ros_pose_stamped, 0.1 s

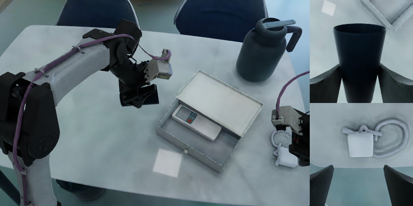R 246 -356 85, 6 30 -95, 97 -23 -1, 83. L 375 114 122, 8 -45 -89, -98 -20 1, 54. Camera -75 15 766, 55 6 -83, 7 -100 -3
right_pose: {position: {x: 0.2461, y: -0.3559, z: 0.0853}, orientation: {x: -0.775, y: -0.612, z: -0.119, w: 0.102}}
right_gripper: {position: 0.0828}
left_pose: {position: {x: 0.3747, y: 0.1137, z: 0.1221}, orientation: {x: 0.754, y: -0.613, z: 0.180, w: 0.154}}
left_gripper: {position: 0.0543}

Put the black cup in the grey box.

right_pose: {position: {x: 0.2460, y: -0.3559, z: 0.0855}, orientation: {x: -0.775, y: -0.612, z: -0.119, w: 0.101}}
right_gripper: {position: 0.0833}
left_pose: {position: {x: 0.3562, y: 0.0710, z: 0.1289}, orientation: {x: 0.668, y: -0.701, z: 0.168, w: 0.185}}
left_gripper: {position: 0.0131}
